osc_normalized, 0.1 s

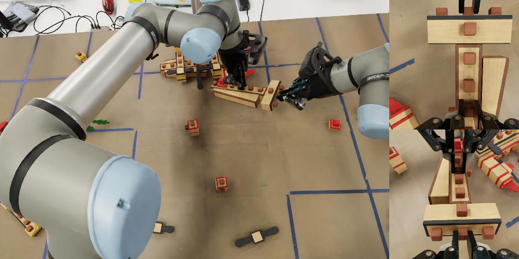R 575 -244 135, 25 53 -81, 88 -47 -3, 13. L 633 -129 117, -19 -27 -94, -89 46 4, 14. Camera 181 -18 786, 41 5 -91, -2 -100 -7

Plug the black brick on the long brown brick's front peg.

[0.000, -0.006, 0.007, 0.015, 0.000, 0.000, 0.36, -0.005, -0.009, 0.001, 0.000, 0.000, 0.000, 1.00]
